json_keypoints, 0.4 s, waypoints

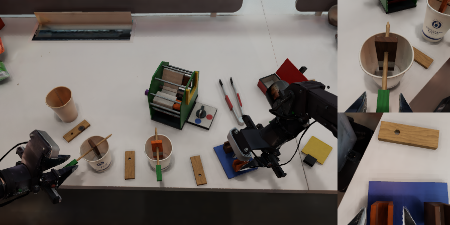R 324 -141 40, -20 54 -82, 93 36 0, 34. L 283 276 100, 58 -59 -56, -70 -71 1, 29. Camera 8 8 711, 57 5 -82, 4 -100 -4
{"right": {"points": [348.7, -205.6, 138.5, 298.7, -150.8, 40.3, 349.5, -131.3, 40.4]}, "left": {"points": [212.5, 346.3, 166.6, 265.2, 258.0, 99.9, 300.0, 293.0, 99.3]}}

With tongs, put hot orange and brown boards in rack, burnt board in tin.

{"right": {"points": [348.7, -205.5, 138.2, 299.5, -150.0, 40.2, 348.9, -131.3, 40.2]}, "left": {"points": [212.8, 346.3, 166.8, 265.0, 257.7, 100.0, 300.3, 293.4, 99.3]}}
